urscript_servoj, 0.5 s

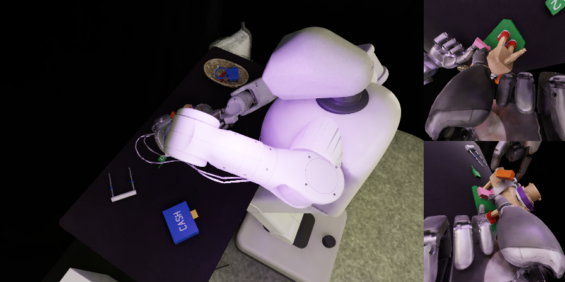R joints 48 -34 16 91 8 -40 -20, 446 19 61, 41 90 -12, 7 11 99, 20, tips -45 -80 198, -43 -106 197, -25 -77 96, -5 -81 91, 14 -87 80. L joints 119 -18 -70 86 -42 -25 0, 519 111 107, -1 -26 -97, 100 -7 0, 80, tips -54 50 200, -54 143 199, -22 72 103, -2 75 100, 16 82 87. Camera 62 534 1045, 27 -43 -86, -85 -53 0
servoj([0.8370, -0.5894, 0.2836, 1.5941, 0.1447, -0.6936, -0.3534]) # right
rq_move(200) # right
set_thumb([-0.045, -0.080, 0.198]) # right
set_index([-0.043, -0.106, 0.197]) # right
set_middle([-0.025, -0.077, 0.096]) # right
set_ring([-0.005, -0.081, 0.091]) # right
set_little([0.014, -0.087, 0.080]) # right
servoj([2.0705, -0.3213, -1.2195, 1.5006, -0.7299, -0.4284, 0.0043]) # left
rq_move(39) # left
set_thumb([-0.054, 0.050, 0.200]) # left
set_index([-0.054, 0.143, 0.199]) # left
set_middle([-0.022, 0.072, 0.103]) # left
set_ring([-0.002, 0.075, 0.100]) # left
set_little([0.016, 0.082, 0.087]) # left

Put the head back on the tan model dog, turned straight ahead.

rq_move(194) # right
set_index([-0.043, -0.105, 0.197]) # right
set_middle([-0.026, -0.077, 0.096]) # right
servoj([2.0417, -0.3092, -1.2142, 1.4787, -0.7295, -0.4355, 0.0024]) # left
rq_move(143) # left
set_thumb([-0.049, 0.063, 0.200]) # left
set_index([-0.048, 0.130, 0.199]) # left
